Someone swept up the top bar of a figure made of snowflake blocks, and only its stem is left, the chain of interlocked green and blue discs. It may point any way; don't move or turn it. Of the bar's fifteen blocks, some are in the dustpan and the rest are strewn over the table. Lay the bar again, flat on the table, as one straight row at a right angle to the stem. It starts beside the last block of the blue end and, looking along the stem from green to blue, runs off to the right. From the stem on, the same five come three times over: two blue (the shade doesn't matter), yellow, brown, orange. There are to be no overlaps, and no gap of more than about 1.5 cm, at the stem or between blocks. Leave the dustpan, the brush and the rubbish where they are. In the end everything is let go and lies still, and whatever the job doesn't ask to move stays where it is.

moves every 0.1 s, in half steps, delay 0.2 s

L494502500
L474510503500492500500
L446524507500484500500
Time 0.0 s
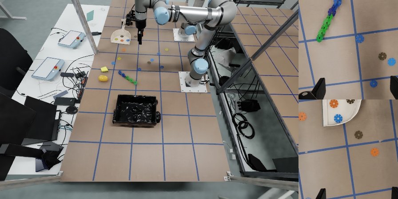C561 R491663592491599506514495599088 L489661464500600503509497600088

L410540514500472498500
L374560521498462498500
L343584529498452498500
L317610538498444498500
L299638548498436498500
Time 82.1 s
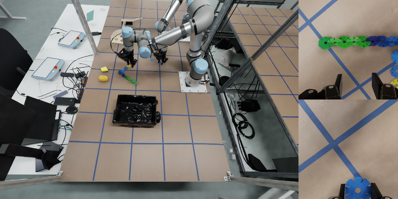C561 R537743490501600500419500558038 L466712449500600499418501558044

R504506498
R504506498
R504506498
R504506500
R504506502
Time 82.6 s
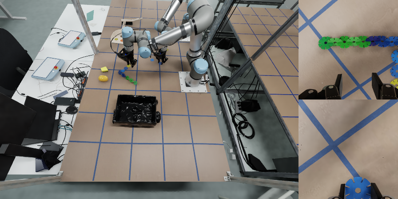C561 R537742489500600500419500558038 L466712449500600499418501558044

R502506502
R502504502
hold
hold
hold
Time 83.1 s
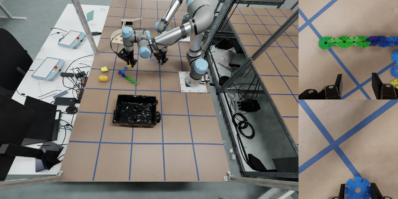C561 R537743489501600500419500558038 L466712449500600499418501558044

hold
R460500507
R361510529
R235522570
R253520565
R305516556
R258526595
R316520578
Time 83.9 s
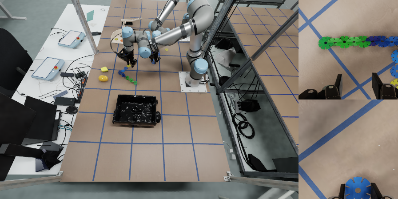C561 R516745495501600500419500558038 L466712449500600499418501558044

R267528617
R294526615
R350520589
R407512558
R459504527
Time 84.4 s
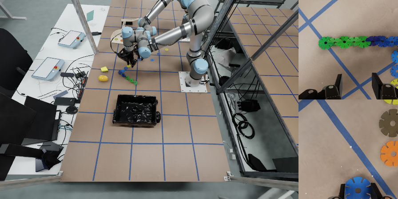C561 R481749510501600500419500558038 L466712449500600499418501558044

R490500506
R506498494
R514498488
R516496488
R516496488
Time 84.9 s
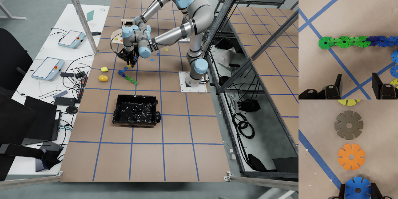C561 R471751517501600500419500558038 L466712449500600499418501558044

R514496490
R508496494
R502498498
hold
R496500502
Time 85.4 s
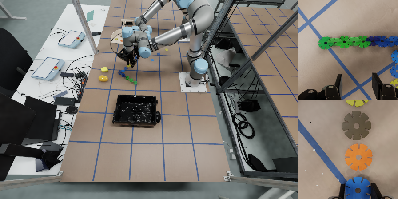C561 R473751515501600500419501558038 L466712449500600499418501558044

R496500504
R496500504
R496500504
R496500502
hold
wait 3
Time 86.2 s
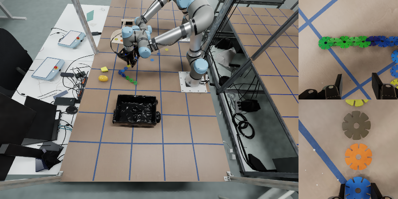C561 R473750515501600500419500558038 L466712449500600499418501558044

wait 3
R502508500
R502518500
R502522502
R502520502
R504516502
R502510502
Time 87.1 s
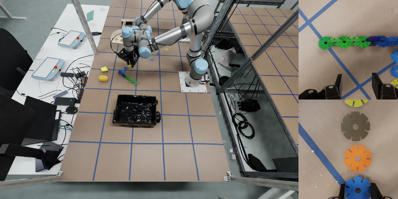C561 R473752515500600500419500558038 L466712449500600499418501558044

R502506500
hold
hold
hold
hold
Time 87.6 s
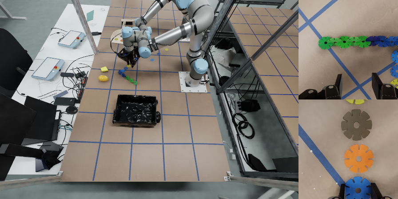C561 R473753515501600500419500558038 L466712449500600499418501558044

hold
R500490500500500500506
R500484500500500500506
R520454500500500500506
R536424497500500502506
R536428495
R530446497
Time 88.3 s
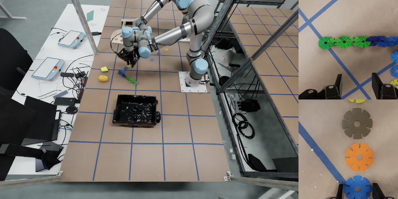C561 R474753515501600500419501558044 L466712449500600499418501558044

R518466498
R510480500
R504488500
R502492500
R500494500
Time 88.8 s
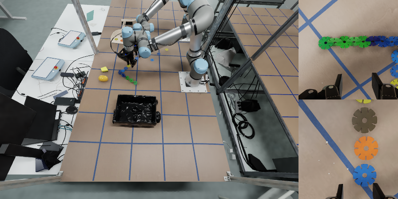C561 R478745515500600500419500558044 L466712449500600499418501558044

hold
hold
hold
hold
hold
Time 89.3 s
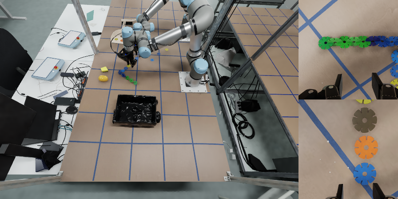C561 R478744515500600500419500558044 L466712449500600499418501558044

R522506494
R576516484
R648528477
R712536477
R740540485
R716536493
R656526501
R598516504
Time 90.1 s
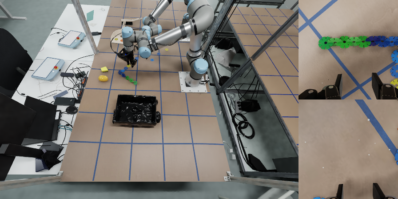C561 R500748512500600500419500558044 L466712449500600499418501558044

R552508503
R526504501
R512502500
R506500500
hold
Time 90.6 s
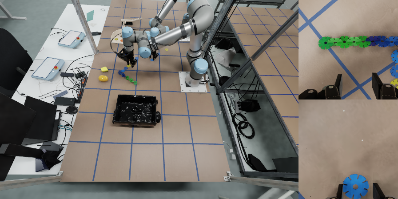C561 R515750512500600500419500558044 L466712449500600499418501558044

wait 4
R498504500
R498506500
R498508500
R498510500
R498512500
R500512500
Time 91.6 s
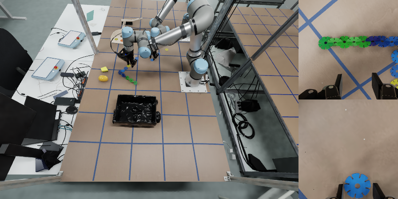C561 R516750512500600500419500558044 L466712449500600499418501558044

R500512502
R500512502
R500512502
R500514502
R500514502
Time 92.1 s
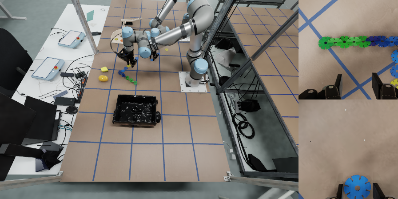C561 R516751512500600500419500558044 L466712449500600499418501558044

R500514502
R500512502
R500510502
R500508502
R500508502
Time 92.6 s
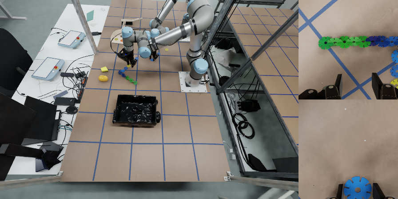C561 R516753512500600500419500558044 L466712449500600499418501558044

R500506502
R500504502
hold
hold
hold
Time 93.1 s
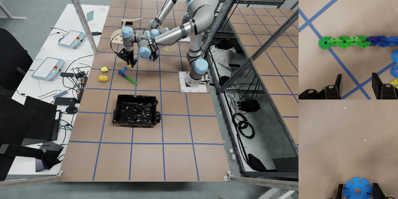C561 R516754512500600500419500558044 L466712449500600499418501558044

R500498500500500498493
R500494500500500498493
R502484500500500498493
R502474500
R482444508
R462416513
R460422511
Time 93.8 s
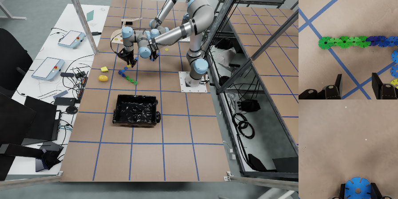C561 R516753512501600500419501558038 L466712449500600499418501558044

R468440509
R480462504
R488476500
R492484498
R496490498
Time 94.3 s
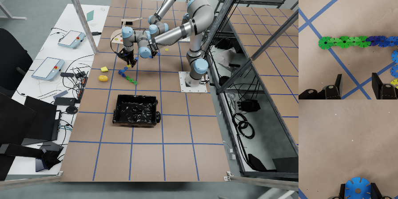C561 R512745514501600500419501558038 L466712449500600499418501558044

R498494498
hold
hold
hold
R502504500
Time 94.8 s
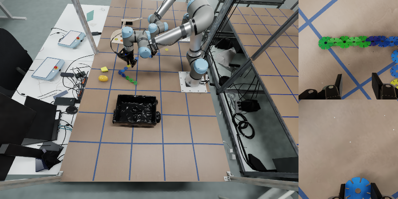C561 R511743514501600500419501558038 L466712449500600499418501558044

R502504500
R502504500
R502504500
R502504502
R502504502
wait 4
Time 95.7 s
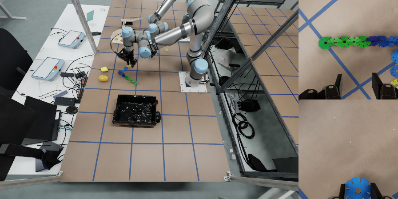C561 R511743514501600500419501558038 L466712449500600499418501558044

hold
R434512515
R311540556
R250556584
R278550577
R341536560
R409520538
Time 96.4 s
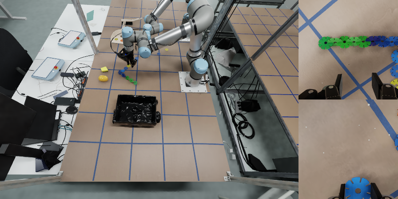C561 R495747518501600500419501558038 L466712449500600499418501558044

R452510519
R476504511
R488500504
R494498502
hold
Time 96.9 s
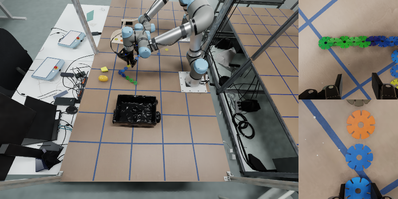C561 R480751524501600500419501558038 L466712449500600499418501558044

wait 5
R502506500
R502516500
R502522500
R502520500
R502518500
R502512500
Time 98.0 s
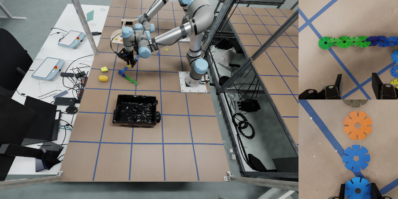C561 R480751525500600500419500558038 L466712449500600499418501558044

R502508500
R500508500
R500506500
R500506500
hold
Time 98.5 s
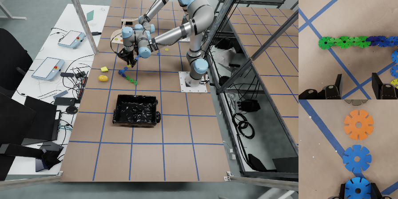C561 R480753524501600500419500558038 L466712449500600499418501558044

hold
hold
hold
hold
hold
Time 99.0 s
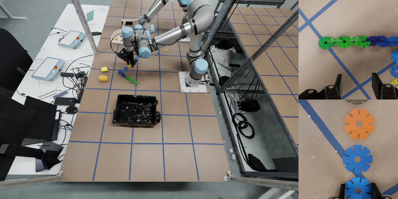C561 R480753525501600500419501558038 L466712449500600499418501558044

R500490500500500502506
R500484500500500502506
R486458512500500502506
R475434525500500500506
R463416537
R451402545
R459422537
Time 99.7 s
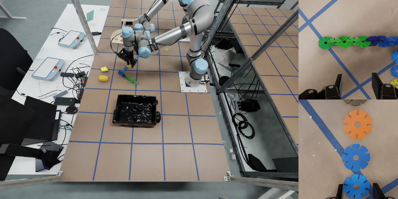C561 R479750525501600500419500558044 L466712449500600499418501558044

R471444527
R482466516
R490480508
R494488506
R496492502
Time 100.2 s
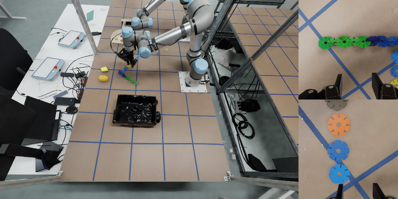C561 R474740530501600500419501558044 L466712449500600499418501558044

R498496502
hold
hold
hold
R502504498
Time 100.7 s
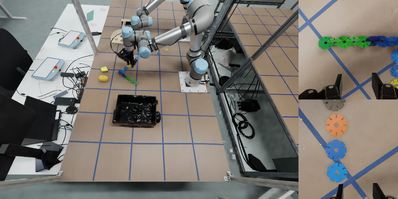C561 R473739531501600500419500558044 L466712449500600499418501558044

R502504498
R502504498
R502504500
R504504500
R504504500
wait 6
R496498502
R486500506500494500500
R470500513500488500500
R450502521500482502500
R431502534500474502500
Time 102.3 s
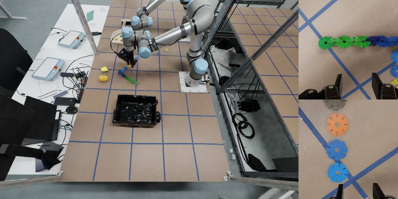C561 R474739531501600500419501558044 L466712449500600499418501558044

R413504544500466502500
R397506556500458500500
R383508567500452500500
R374510579500448500500
R366512589500444500500
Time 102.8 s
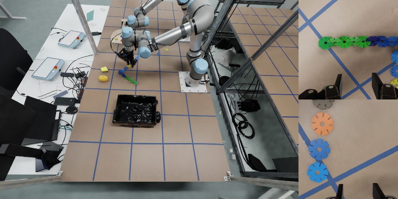C561 R463740536500600500411500545044 L466712449500600499418501558044

R360514599500440500500
R358516609500436500500
R359518617500434500500
R361520625500434500500
R367522631500434500500
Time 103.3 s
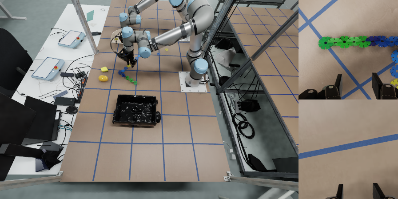C561 R444742549501600501401500517044 L466712449500600499418501558044

R375522633500436500500
R383522633498438500500
R393522630498440500500
R403520626498444500500
R415520618500448500500
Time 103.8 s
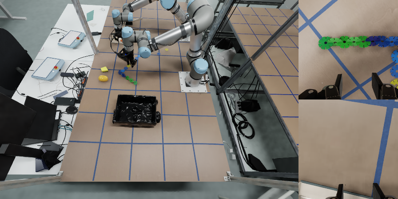C561 R426745566501600501401501486044 L466712449500600499418501558044

R426518608500454500500
R440514593500462500500
R452512577500470500500
R465508559500478500500
R477504539500486502500
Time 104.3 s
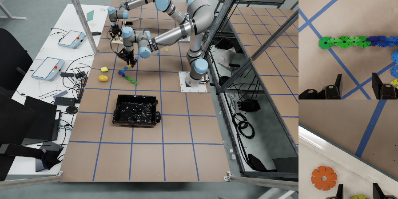C561 R412749584501600500409501458044 L466712449500600499418501558044

R487502524500492502500
R492500514
R494498508
R496498506
R498498504
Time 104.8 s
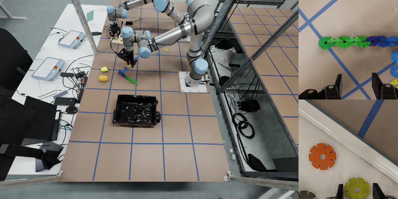C561 R409750590500600500413500451044 L466712449500600499418501558044

hold
hold
hold
hold
hold
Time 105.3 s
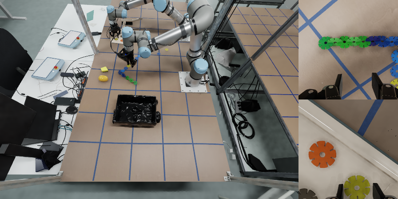C561 R408750590500600500413500451044 L466712449500600499418501558044

hold
R500502500
R500504500
R500506500
R500508500
R502510500
R502512500
R502514500
R502514500
R502514498
R502514500
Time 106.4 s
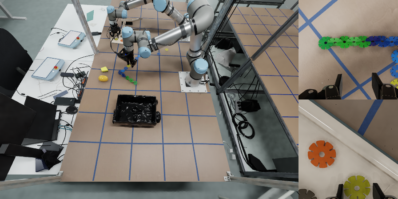C561 R408750590500600500413500451044 L466712449500600499418501558044

R502514500
R502514500
R500512500
R500510498
R500508500
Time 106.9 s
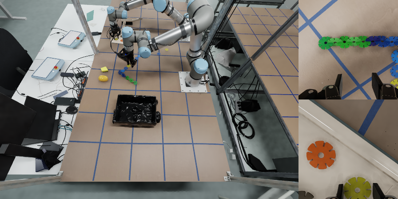C561 R408752590500600500413500451044 L466712449500600499418501558044

R500506500
R500504500
hold
hold
hold
